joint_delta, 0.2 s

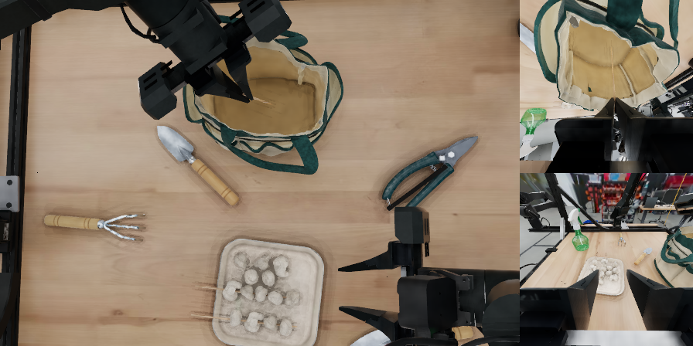R joints 15 83 32 26 14 5, -64 -62 143, 0 92 -40, 100 1 1, 40. L joints 36 116 101 -65 35 -83, 167 60 157, -39 -45 -80, 48 -84 24, 1. Camera 4 -1 706, 12 8 -99, 0 -100 -8

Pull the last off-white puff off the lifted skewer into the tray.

R500500500500500500501 L500500500500500500499
